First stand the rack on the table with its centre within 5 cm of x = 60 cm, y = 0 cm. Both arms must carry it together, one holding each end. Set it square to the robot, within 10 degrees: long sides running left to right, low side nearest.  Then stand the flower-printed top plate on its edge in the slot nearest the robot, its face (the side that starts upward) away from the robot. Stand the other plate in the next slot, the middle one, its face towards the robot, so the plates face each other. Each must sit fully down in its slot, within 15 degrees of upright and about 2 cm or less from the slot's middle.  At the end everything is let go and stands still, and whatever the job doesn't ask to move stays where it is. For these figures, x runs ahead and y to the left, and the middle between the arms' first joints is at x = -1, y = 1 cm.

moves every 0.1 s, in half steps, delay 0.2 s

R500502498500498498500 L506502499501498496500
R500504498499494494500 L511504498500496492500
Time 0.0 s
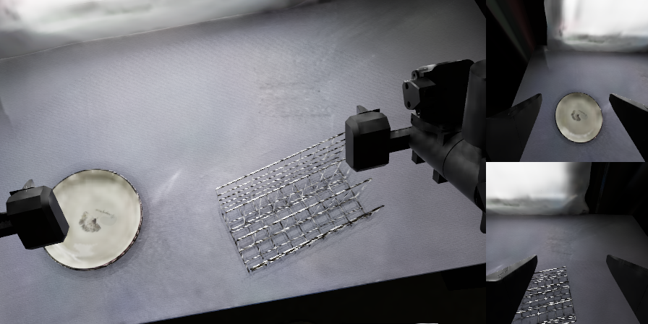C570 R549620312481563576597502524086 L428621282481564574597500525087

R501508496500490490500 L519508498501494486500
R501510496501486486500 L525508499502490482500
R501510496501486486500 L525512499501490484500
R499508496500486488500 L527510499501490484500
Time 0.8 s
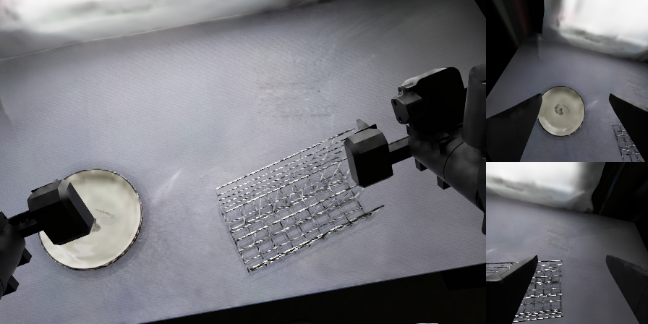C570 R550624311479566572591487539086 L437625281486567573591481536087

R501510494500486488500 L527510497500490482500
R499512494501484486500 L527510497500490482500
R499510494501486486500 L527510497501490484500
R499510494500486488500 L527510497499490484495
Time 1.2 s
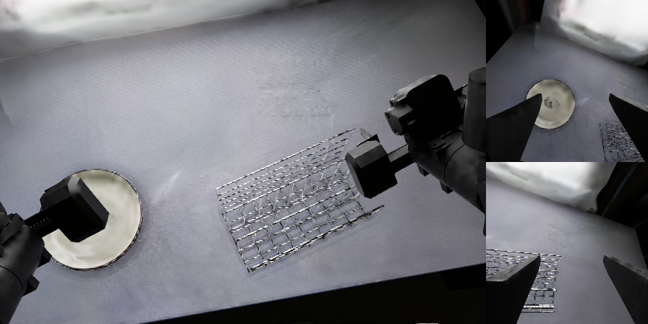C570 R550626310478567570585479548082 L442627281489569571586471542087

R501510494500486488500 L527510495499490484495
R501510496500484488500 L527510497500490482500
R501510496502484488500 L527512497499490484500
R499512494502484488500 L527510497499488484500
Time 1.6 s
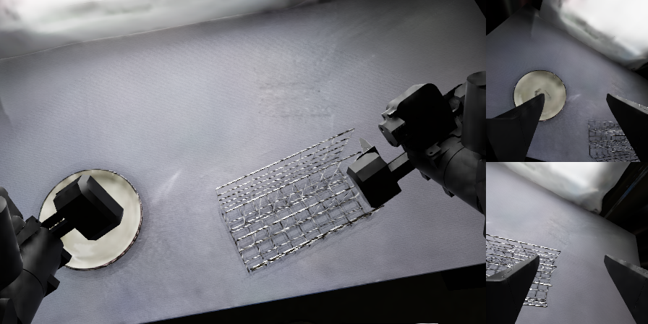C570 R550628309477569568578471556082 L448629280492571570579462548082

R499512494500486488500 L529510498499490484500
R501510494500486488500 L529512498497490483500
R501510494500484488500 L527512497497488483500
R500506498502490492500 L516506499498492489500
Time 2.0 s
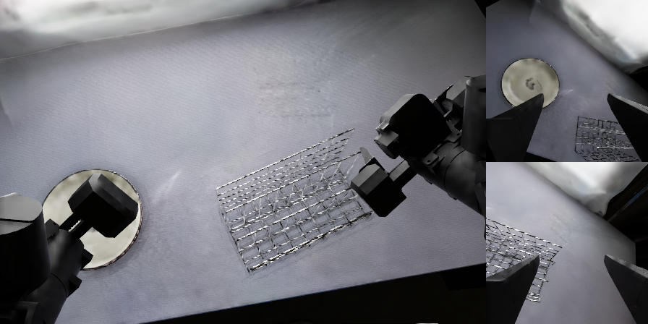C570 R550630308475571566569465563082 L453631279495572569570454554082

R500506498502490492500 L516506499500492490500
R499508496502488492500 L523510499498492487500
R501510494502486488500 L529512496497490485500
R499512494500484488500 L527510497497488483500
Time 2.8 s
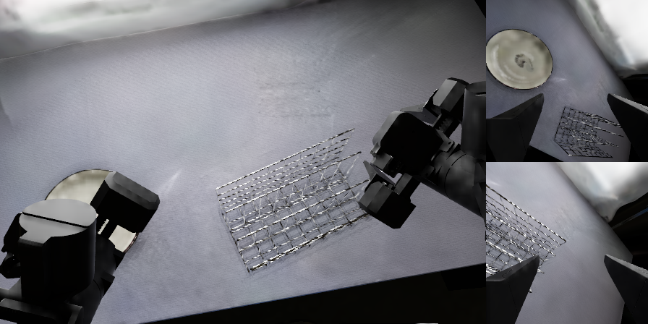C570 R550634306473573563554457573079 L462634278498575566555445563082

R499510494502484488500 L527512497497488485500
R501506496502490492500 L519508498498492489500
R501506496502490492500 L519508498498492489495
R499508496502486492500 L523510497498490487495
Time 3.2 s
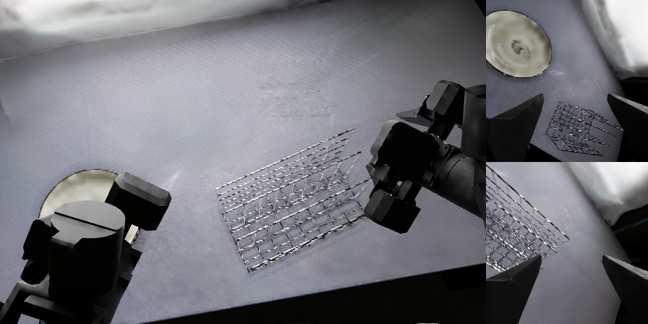C570 R550636305472574561542452577077 L467636278500576565544442568082

R499510496502484490500 L529510498498490487500
R499510496502484490500 L529510498497488485500
R501508496502490492500 L521508498498492489500
R501506496501488494500 L520506500498490489500
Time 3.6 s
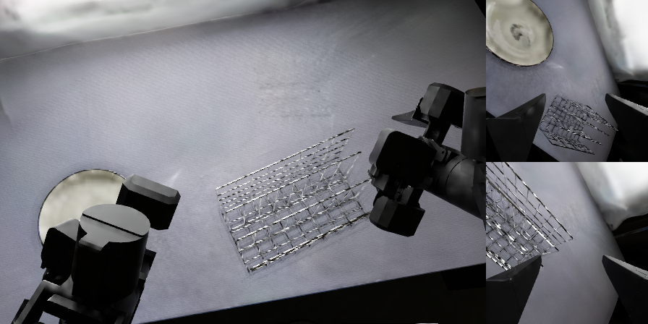C570 R550637304471575559532449580077 L472638277502577564534439572077

R501508496502486492500 L523510499496488489500
R501510494504484491500 L529508498498488487500
R499512494502484490500 L529510498499488485500
R499508496501490494500 L519508498498492491500
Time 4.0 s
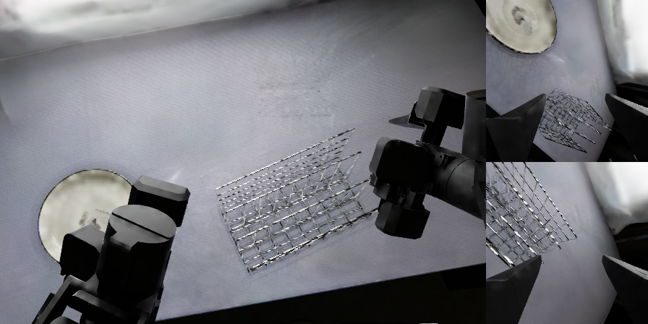C570 R551639304470576557522447582077 L476640277503578563524439575077

R500506498503490495500 L519508498498490491500
R501508496504486493500 L523508499498488489500
R501510494504484491500 L529510498497488487500
R499510494502484490500 L529510498497488485500
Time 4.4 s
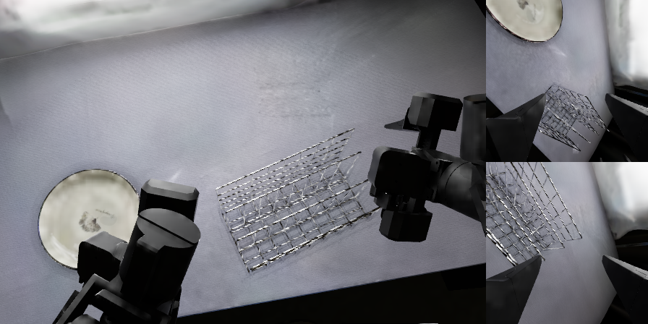C570 R551641303469577556513445583077 L481642276503578562515438577077

R499508496501488494500 L520506500498492491500
R498506498503488495500 L518508500498490491500
R499508496504486493500 L523508499498488489500
R501510494504484491500 L527510495498486487500
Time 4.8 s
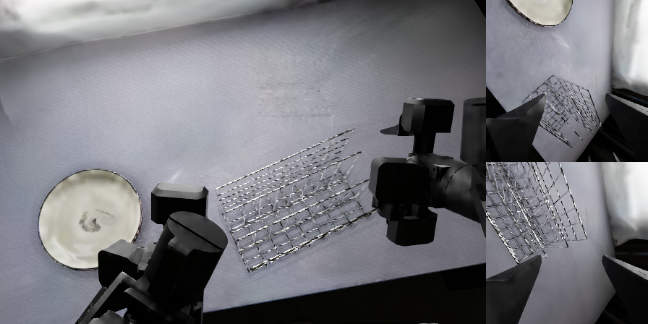C570 R551643302467578554502444583077 L485643276504579561505439579077

R501510494502484490500 L529510498498486487500
R501506496501488494500 L520508500498490491500
R500506498503490496494 L518506500498492491495
R500506498503488496494 L519506498498490491495
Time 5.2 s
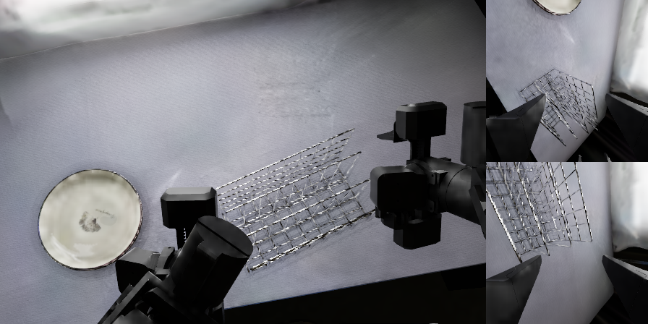C570 R551645301466579552490442581077 L490645275505580560492441580077

R499508496503488495500 L521508498498490491500
R499506496503488495500 L518506500500490492500
R501506496503490495500 L517506497500492492500
R500506498503490495500 L515506499500492492500
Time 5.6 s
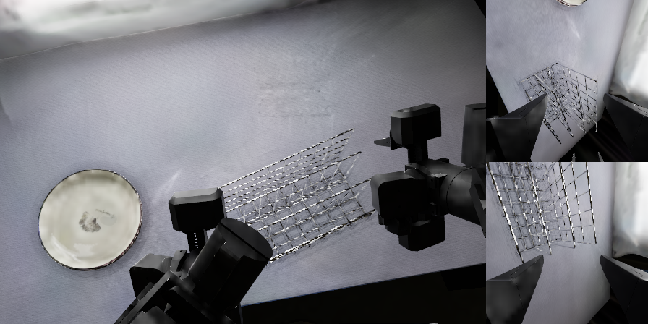C570 R551647300465579551482441579071 L494647275505581559484442580072

R500504498501494496500 L513504498499494494500
R498502498500494498500 L510504500499494496500
R498502498502494498500 L510504500499494496500
R500504500503494496500 L510504500499496496500
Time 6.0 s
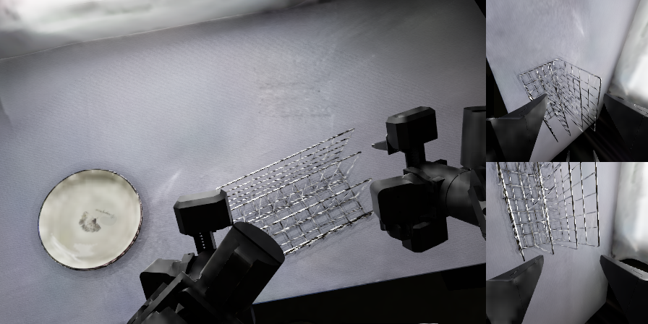C570 R551647299464579549477441578071 L496648275506580559478443579072

R500504500503494496500 L510504500499494496500
R500502498502494498500 L508502500500494498500
R500504498500494498500 L510502500501496496500
R500502498 L508502500499496496500
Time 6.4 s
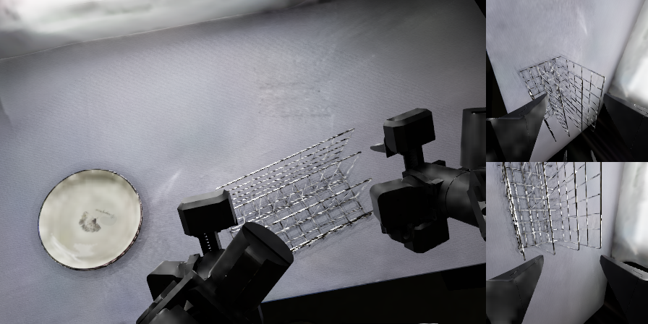C570 R551648299464579549473441576071 L498649274506581559474444579072

R498502498500496498500 L509504498499496496500
R500502500503494496500 L511502498499496496500
R500502500 L508502500
R500502498500496498500 L508502502500496498500
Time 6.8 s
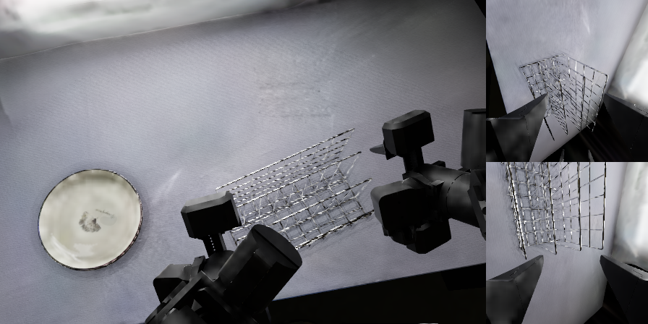C570 R551649299464580548469441575071 L500649274506581558470446578072

R498502498500496498500 L508502500500496498500
R498502498502494498500 L509502498501496496500
R500504498 L506502499499496496500
R500500500 L504502501
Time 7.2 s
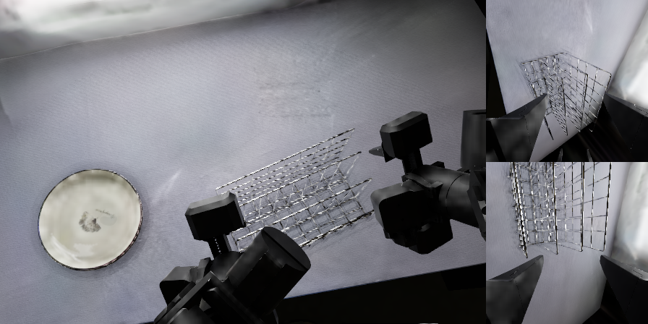C570 R551650298463580548466441573071 L501650274506581558467446578072

hold
hold
hold
hold
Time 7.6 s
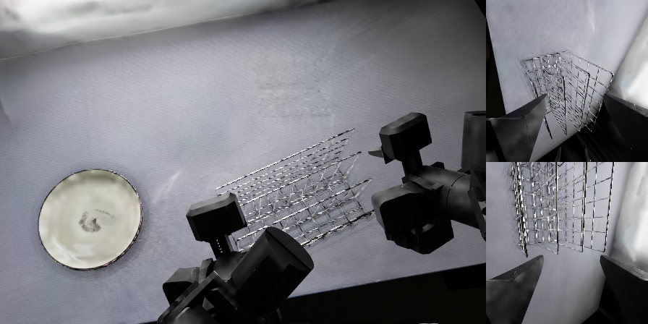C570 R551650299463579548465440572071 L502650274506581558466447577072

hold
R493506503 L499504506
R491512506 L500510510502498500500
R486520509 L499514514
R485522511 L499518516504498503500
R485524511498498500500 L498518518
R491516506 L498512512
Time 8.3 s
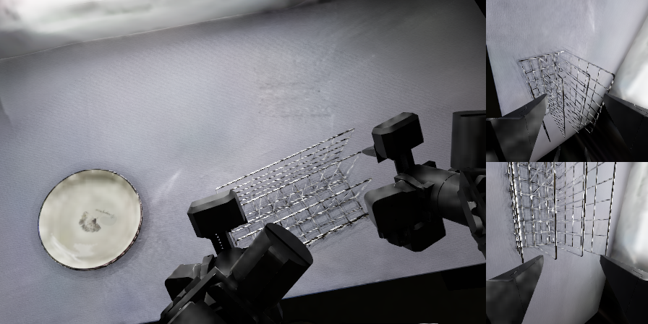C570 R549653300462579548465440572071 L501652277505580559465446576072

R492516509 L500514512502500500500
R489520512 L499518516
R490520510 L499520516504498501500
R492520511 L499518516
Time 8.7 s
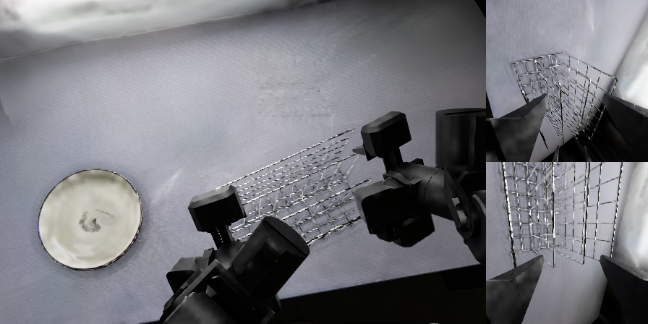C570 R547656302462580547464440572071 L501656279504579561465444575072

R491524513 L501518516
R492520511 L501516515
R492518509 L502518513
R492518511 L502518513
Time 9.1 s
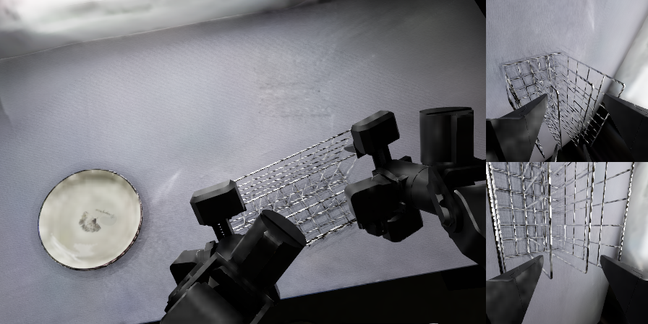C570 R545660304462580547464440572071 L501659283503579562464443574072

R494516509 L500516512
R497510505 L500514512
R498506502 L502514513
R500506500 L500510508
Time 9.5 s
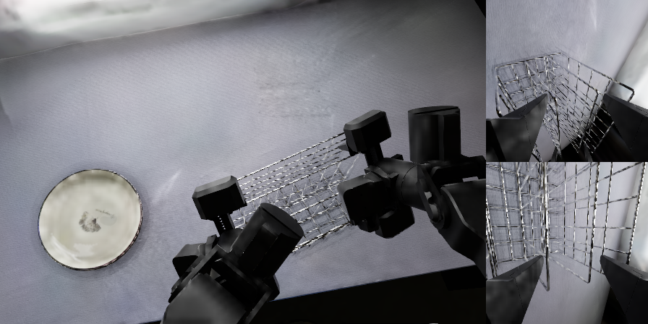C570 R543662306462580547464440572071 L501662285504579562464443574072

R502504500 L499508504
L501504504
R500504500500500500460
R500500500500500500460
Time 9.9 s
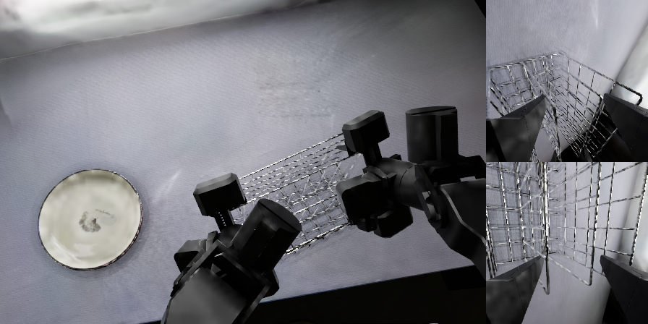C570 R543663306462580547464441572071 L501664286503579562464443574072

R500502500500500500460
R500500500500500500462
R500498500500500500463
R500500500500500500463
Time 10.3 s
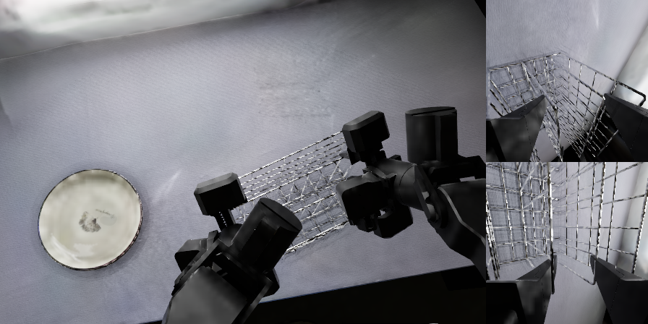C570 R543663306462580547464441572037 L501664286503579561464443574072

R500500500500500500463
R500496500 L498500500500500500460
R500492500 L500500500500500500460
R500486500 L500500498500500500460
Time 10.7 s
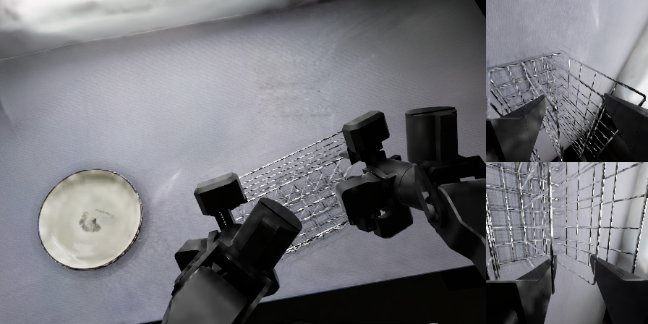C570 R543663306462580547464441572037 L501664287503579561464443574056

R500484500 L500496498500502500461
R500486500 L498496500500502502461
R500488500 L498496500500500502462
R498486500
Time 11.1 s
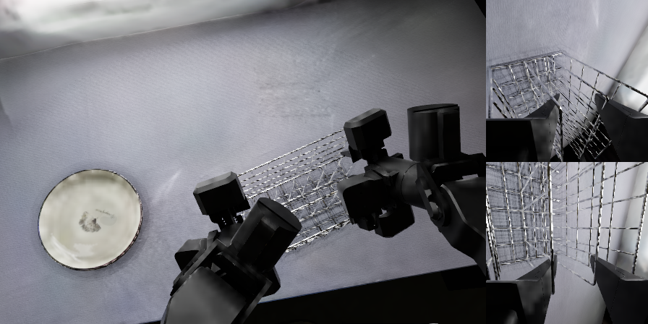C570 R544661306463580547465441573037 L502663287505578562463444574040

R498490500 L498496500
R500492502 L498494500
R500492502 L500494498
R500492502 L500492498
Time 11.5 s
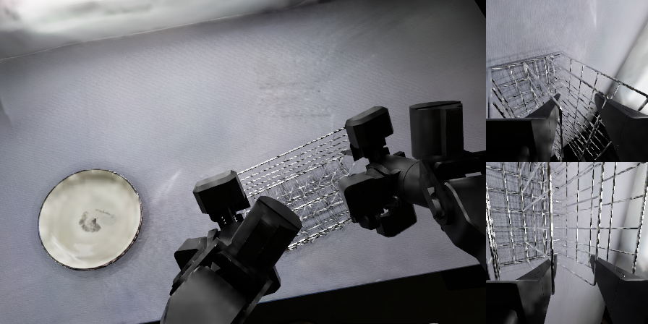C570 R544660306463580546465442573037 L502662287504578562463443574040

R500492502 L498490500
R500494500 L500492500
R500496500 L500490498
L500490498
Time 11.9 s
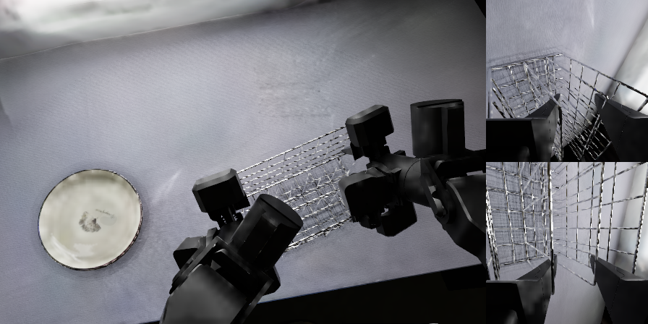C570 R543659306462580546466441573037 L501661287503579562464443574039

L500492498
L500494500
L502496500
L502496500
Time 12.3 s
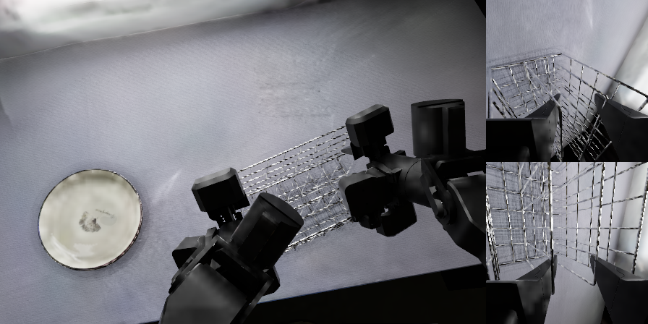C570 R543659306462580546466441573037 L501660287503579561464444574039

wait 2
R494500509500502500490 L494498509
R486500518 L486496518500504500490
R489498516 L489498514
R491500514 L489498516
R488500518500502500490 L486500520
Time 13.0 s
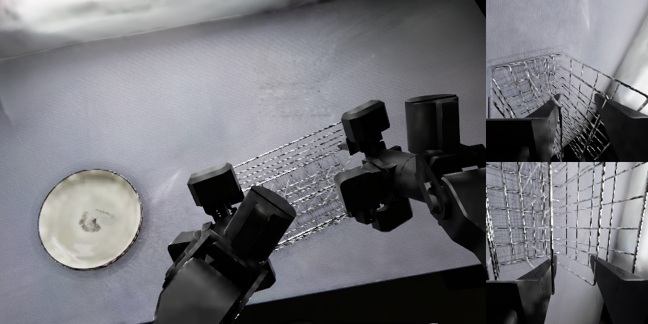C570 R541658308462579547466441573037 L499659289504579561464444575039

R484502519 L483500525
R485500521500504500490 L483498523500504500490
R485500521 L483500523
R486498520 L483500521
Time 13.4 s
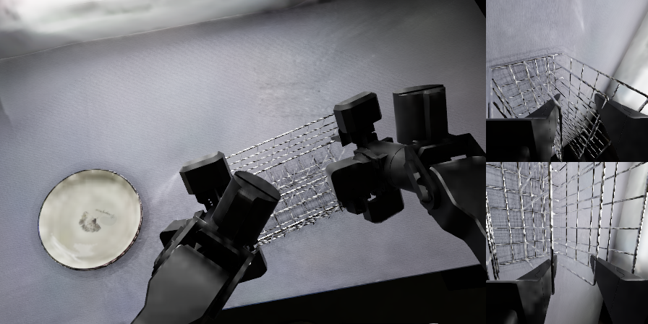C570 R538658312462580548467441573037 L496659293504579561465444575039

R486500518500502500490 L483500521
R486498520 L483500523502502500490
R483500521500504502490 L481500523
R483498521 L481500523500504502490
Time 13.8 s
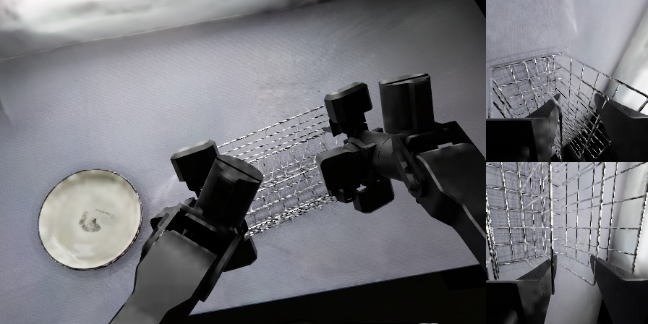C570 R535658316463580548468440574037 L493659298505579561466444575039

R484500519 L481498525
R485498521 L483498525
R489500512 L489502514
R489500512500502500490 L487502514
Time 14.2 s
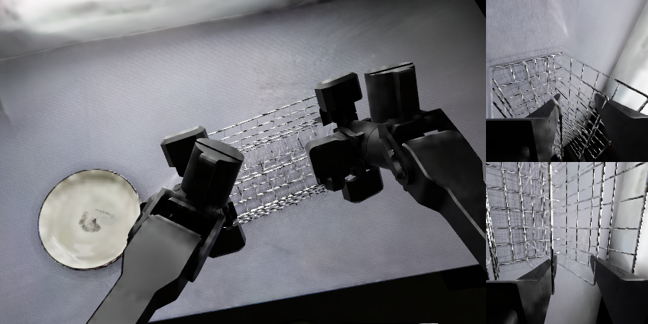C570 R532658320463579548469440574037 L489659302506579561467444576039

R486500518 L484500519500502500490
R483498521500504500490 L481500525
R485498521 L483500525500504500490
R483498521 L483502523
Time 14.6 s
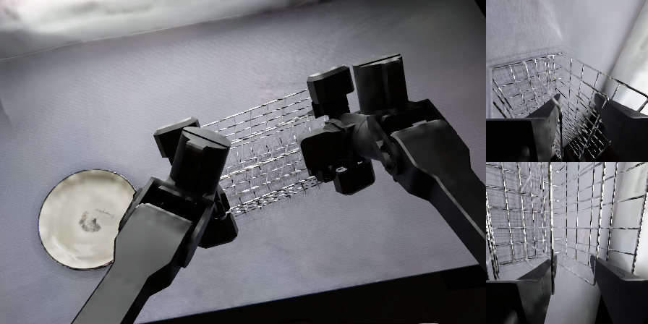C570 R529658323464579549470440574037 L486659306507579561468444576039

R485498521 L481500525
R491500513 L489500514
R489500512500504500490 L489500514502502500490
R487500516 L484500519
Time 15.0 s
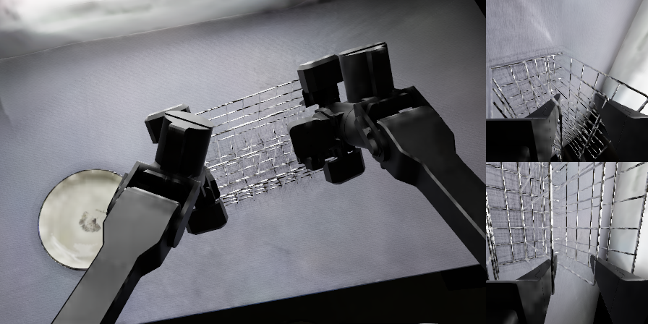C570 R527658327465579550470440575037 L484659310508579561469444577039

R483498521 L481500523500502502490
R483500521 L481500525
R483500521500502502490 L481502523500502500490
R484500519 L481500525
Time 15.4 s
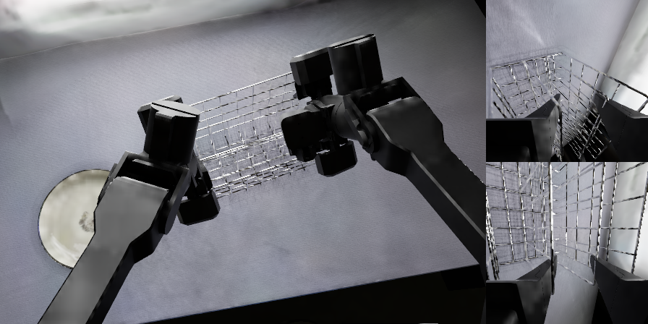C570 R524657330465579550471440575037 L480659314508579561469444577039

R489500512 L489500514500502500490
R491498513500504500490 L489500516
R489500516 L484502519500502502490
R483498521 L481500525
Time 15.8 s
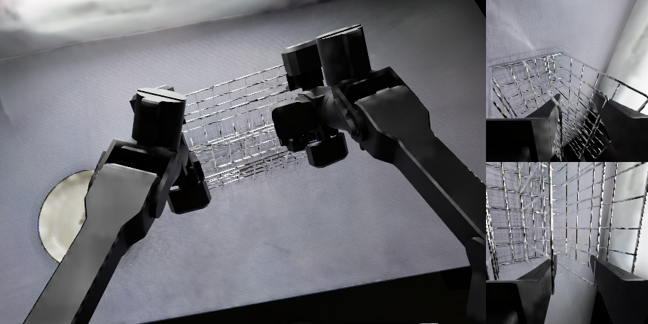C570 R521657333466579550472440575037 L478659318509579561470444577039

R483498521 L481500525500502500490
R484498519500502502490 L483500523
R484500519 L481502523500504502490
R489500512 L487500514
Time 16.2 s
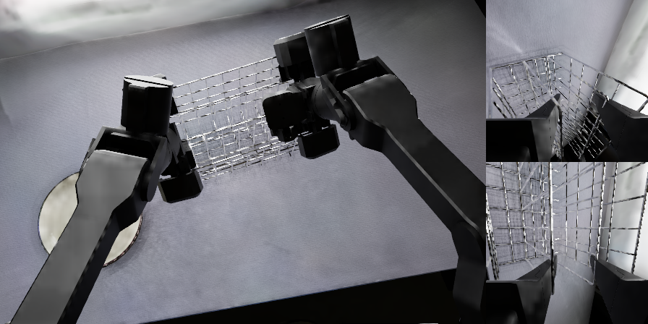C570 R518657338467579551473440575037 L474659323510579561471444577039

R489498512500502500490 L487502516
R487500516 L486502520
R484498519498504500490 L483500525
R484498519 L481500525500502500490
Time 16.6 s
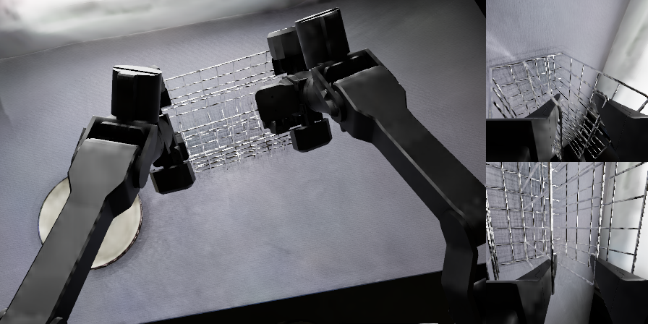C570 R515657341467579551474440576037 L471659326510579561472443578039

R483498521 L481502523
R483500521500502502490 L481502523500504500490
R483498521 L481500525
R484498519500504502490 L483500525
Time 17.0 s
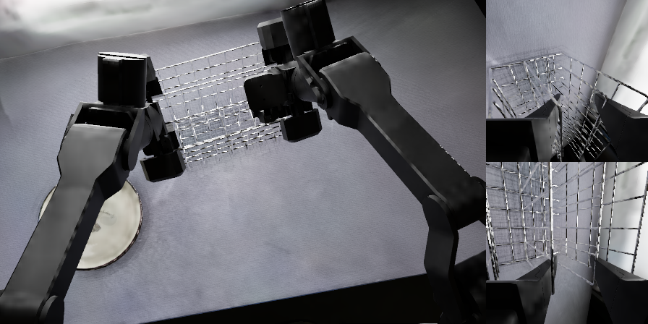C570 R512657345468579552475440576037 L468659331511579561473444578039

R484498519 L481500525500502502490
R484500519 L481500523
R481496521500502500490 L481502523500502500490
R483496521 L479500524
